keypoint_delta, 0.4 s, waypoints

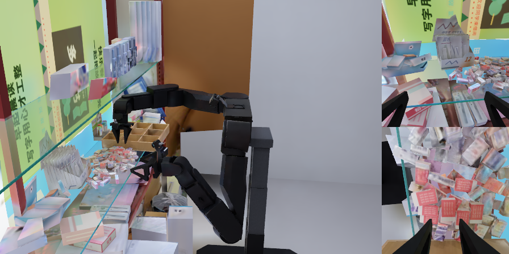R -337 715 1758, -4 98 -20, -98 0 18, 35. L -207 664 1384, -97 9 24, 24 0 97, 99. Base. Camera 806, 0 34 94, 100 0 0

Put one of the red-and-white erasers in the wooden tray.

R495505501507501507498502509 L500500500500500500500500500 B500500500
